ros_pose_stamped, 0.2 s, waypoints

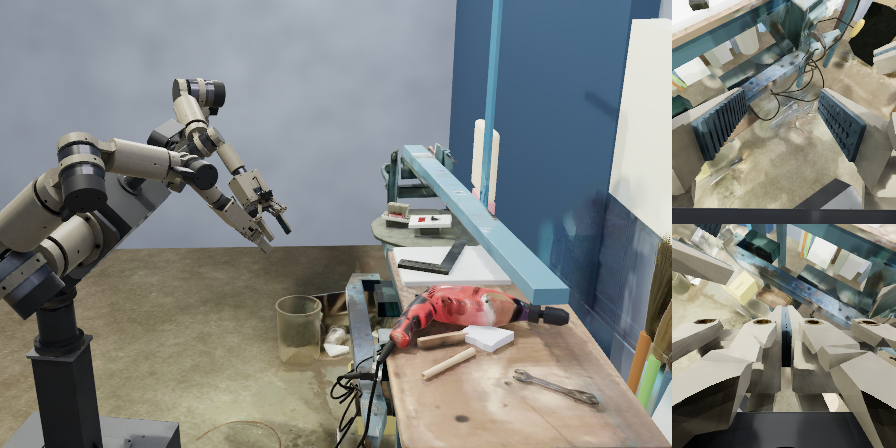R 638 -88 103, 47 44 -77, 69 -72 0, 0. L 651 17 98, 60 -35 -72, -51 -86 0, 58. Base. Camera 1027 -1749 782, -12 93 -34, 99 13 0
right_pose: {position: {x: 0.6384, y: -0.0879, z: 0.1034}, orientation: {x: -0.873, y: -0.348, z: -0.318, w: 0.128}}
right_gripper: {position: 0.0000}
left_pose: {position: {x: 0.6514, y: 0.0174, z: 0.0985}, orientation: {x: 0.895, y: -0.243, z: 0.361, w: 0.099}}
left_gripper: {position: 0.0577}
base: {forward: 0.0000, left: 0.0000, turn_left: 0.000}

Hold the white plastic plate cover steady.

right_pose: {position: {x: 0.6384, y: -0.0881, z: 0.1034}, orientation: {x: -0.873, y: -0.348, z: -0.318, w: 0.127}}
left_pose: {position: {x: 0.6513, y: 0.0174, z: 0.0987}, orientation: {x: 0.895, y: -0.242, z: 0.361, w: 0.099}}
left_gripper: {position: 0.0570}
base: {forward: 0.0085, left: 0.0000, turn_left: 0.000}
